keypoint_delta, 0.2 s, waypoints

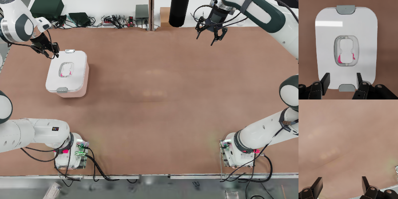R 284 690 640, -21 95 -24, 88 8 -46, 73. L -563 814 647, 1 100 1, 100 -1 3, 51. Camera 1144, 0 91 41, 100 0 0

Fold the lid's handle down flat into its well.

R500500500504501498496500502 L503500497498500499498500499
